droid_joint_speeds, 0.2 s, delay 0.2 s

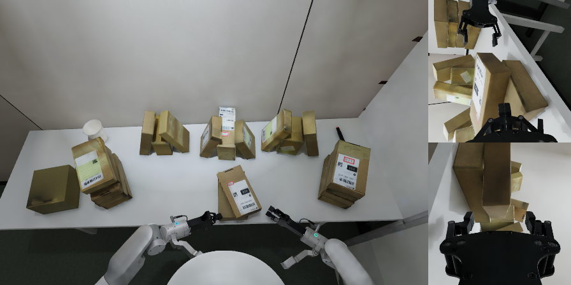R joints -25 55 -11 -101 -64 -34 -34, 343 -176 73, 56 83 0, -1 0 100, 69. L joints 9 45 22 -124 39 -21 -31, 321 25 87, 37 -85 -38, -38 23 -90, 0. Camera 105 -3 1030, 50 5 -87, 2 -100 -4

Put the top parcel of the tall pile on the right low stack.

[0.54, -0.32, -0.31, 0.06, 0.00, 0.01, 0.43, 0.12, 0.00, 0.00, 0.00, -0.01, 0.00, 0.01, -0.01, 1.00]
